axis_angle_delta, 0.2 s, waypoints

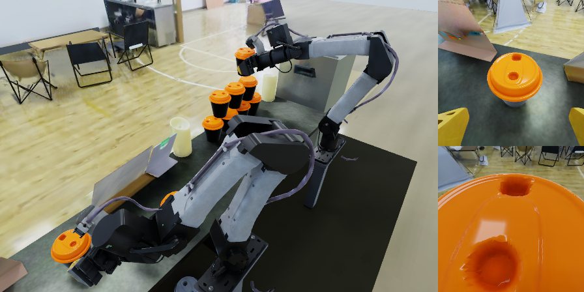R 390 -270 270, 89 6 -44, 7 -100 1, 73. L 238 528 120, 84 30 -45, 34 -94 1, 93. Camera -196 606 663, 51 -61 -61, -77 -64 0

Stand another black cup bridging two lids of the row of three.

right position: -0.3 -0.5 -1.1; rotation: 0.03 0.42 -0.91 1.4; gripper: 7.1
left position: 0.0 0.0 0.0; rotation: -0.93 -0.04 0.36 0.1; gripper: 9.4
